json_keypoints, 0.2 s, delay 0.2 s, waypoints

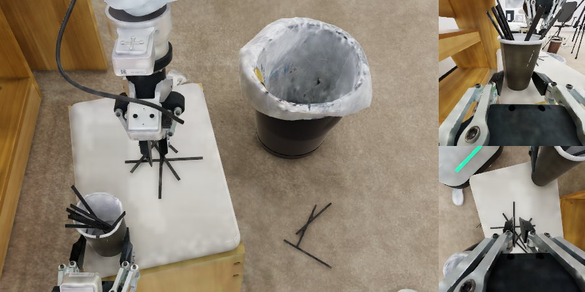R 477 -24 471, -22 19 -96, 63 77 1, 14. L 434 95 455, 75 -62 -23, -64 -77 0, 56. Camera 130 149 1138, 39 -33 -86, -64 -77 0
{"right": {"points": [502.7, -46.7, 586.1, 466.0, -37.0, 471.0, 487.2, -11.0, 471.3]}, "left": {"points": [344.3, 169.6, 482.5, 409.6, 65.6, 455.2, 458.2, 123.7, 455.1]}}

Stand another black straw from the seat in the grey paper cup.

{"right": {"points": [491.9, -42.0, 555.6, 453.4, -32.5, 441.1, 474.6, -6.2, 441.1]}, "left": {"points": [344.2, 170.6, 481.2, 410.2, 67.9, 454.2, 456.2, 121.6, 454.7]}}
